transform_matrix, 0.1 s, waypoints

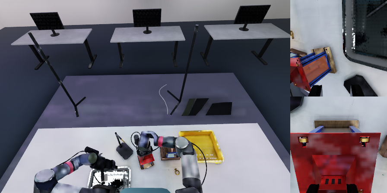R 354 16 185, 0 0 -100, 32 -95 0, 28. L 239 244 210, 1 -57 -82, 0 82 -57, 29. Camera -84 -27 1337, 69 3 -73, 1 -100 -3
right matrix: 0.949 0.315 -0.001 0.354 0.315 -0.949 -0.001 0.016 -0.001 0.000 -1.000 0.185; gripper: 0.028
left matrix: -1.000 0.003 0.005 0.239 0.000 0.819 -0.573 0.244 -0.006 -0.573 -0.819 0.210; gripper: 0.029

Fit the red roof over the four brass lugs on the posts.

right matrix: 0.948 0.317 0.008 0.354 0.317 -0.948 0.002 0.016 0.008 0.001 -1.000 0.184; gripper: 0.000
left matrix: -1.000 0.003 0.002 0.239 0.002 0.819 -0.573 0.244 -0.003 -0.573 -0.819 0.210; gripper: 0.030
